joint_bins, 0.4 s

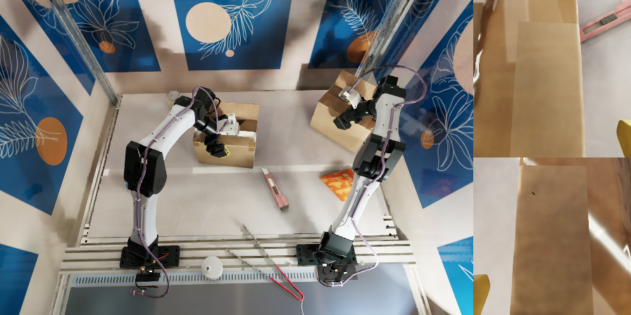R joints -24 137 133 -71 -36 -68, 509 -419 146, 42 47 -78, 75 -66 1, 92. L joints -24 122 110 -64 37 69, 378 27 156, -8 -62 -78, -99 12 0, 92. Camera -169 -5 998, 50 0 -87, -1 -100 -1

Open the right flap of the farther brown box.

131 114 125 116 131 131 254 125 108 116 120 128 123 255
